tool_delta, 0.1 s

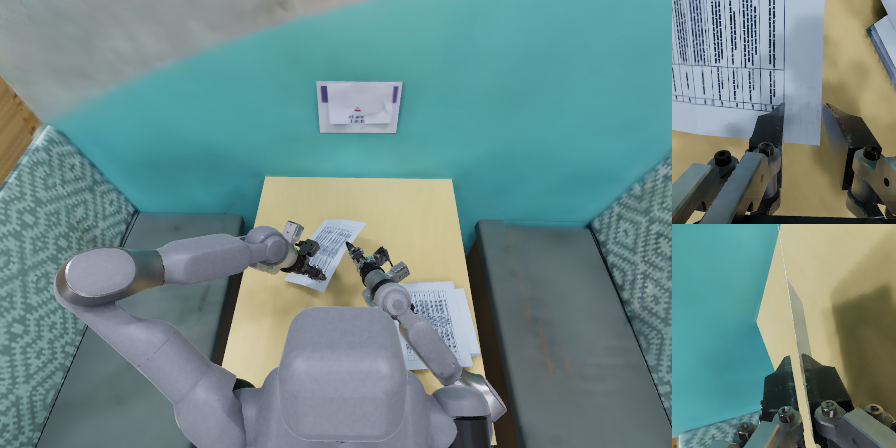R 19 1033 620, -38 40 83, 38 89 -26, 9. L -64 1022 498, 40 90 16, 82 -27 -51, 25. Camera 1198, -2 83 56, 100 2 0

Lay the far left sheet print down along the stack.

R500500500500500500492 L500500500500500500501
